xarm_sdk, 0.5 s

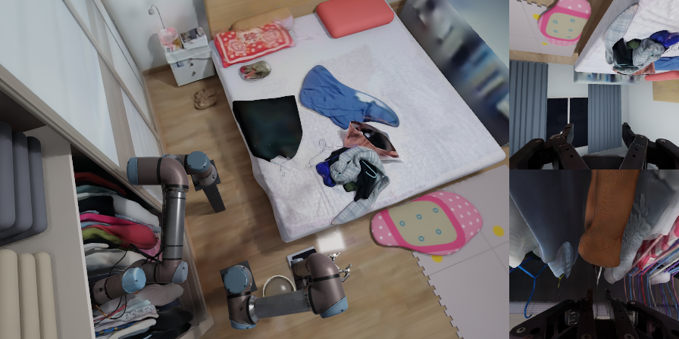R 601 207 909, 99 -3 -12, 3 100 0, 21. L -565 415 424, -94 -34 -6, 34 -94 0, 75. Camera -74 370 1977, -13 -36 -93, -94 34 0
right.set_servo_cartesian([600.8, 206.7, 908.8, 179.4, 83.1, 177.8])
right.set_gripper_position(200)
left.set_servo_cartesian([-564.7, 415.4, 423.8, 176.7, 86.6, 16.8])
left.set_gripper_position(724)

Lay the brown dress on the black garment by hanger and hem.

right.set_servo_cartesian([674.2, 204.1, 897.2, 179.2, 83.1, 177.7])
right.set_gripper_position(204)
left.set_servo_cartesian([-564.7, 415.2, 423.8, 176.7, 86.5, 16.8])
